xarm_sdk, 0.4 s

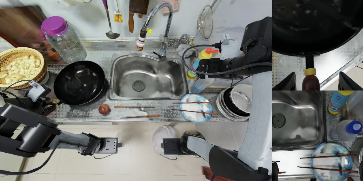R 275 -277 310, 48 0 -88, -2 -100 -1, 98. L 199 464 148, 39 -26 -88, -58 -81 -2, 51. Camera 4 8 709, 42 2 -91, 1 -100 -2
right.set_servo_cartesian([275.4, -277.0, 309.5, -179.5, -28.6, -1.4])
right.set_gripper_position(849)
left.set_servo_cartesian([198.7, 463.6, 148.1, -178.9, -28.2, -36.2])
left.set_gripper_position(446)

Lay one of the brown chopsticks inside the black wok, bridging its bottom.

right.set_servo_cartesian([275.4, -276.8, 309.6, -179.5, -28.6, -1.4])
right.set_gripper_position(850)
left.set_servo_cartesian([219.2, 413.5, 172.9, -177.0, -24.9, -42.9])
left.set_gripper_position(447)
